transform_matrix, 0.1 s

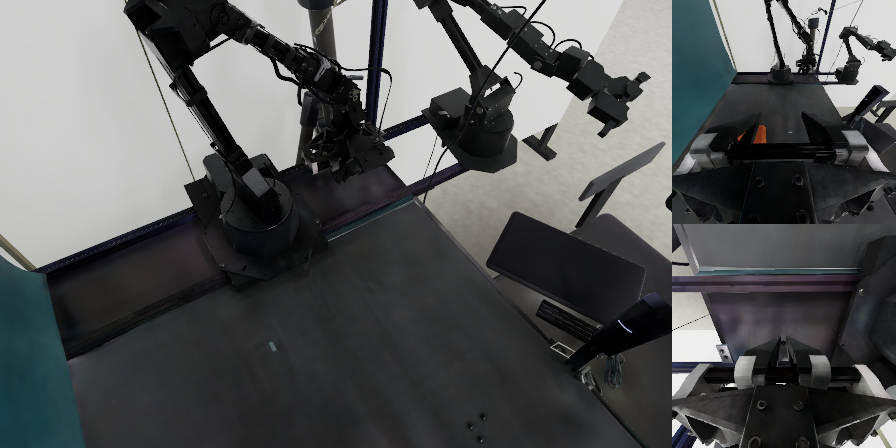R -193 -510 45, 1 0 -100, 100 0 1, 7. L -5 182 274, -2 -98 -21, -100 1 2, 66. Camera 123 11 689, -30 -52 -80, -86 51 0
right matrix: 0.004 1.000 0.009 -0.193 1.000 -0.004 0.002 -0.510 0.002 0.009 -1.000 0.045; gripper: 0.007
left matrix: 0.018 -1.000 -0.019 -0.005 -0.214 0.015 -0.977 0.182 0.977 0.022 -0.214 0.274; gripper: 0.066

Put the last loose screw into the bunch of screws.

right matrix: 0.004 1.000 0.005 -0.196 1.000 -0.004 0.002 -0.510 0.002 0.005 -1.000 0.047; gripper: 0.000
left matrix: 0.018 -1.000 -0.019 -0.005 -0.214 0.014 -0.977 0.182 0.977 0.022 -0.213 0.274
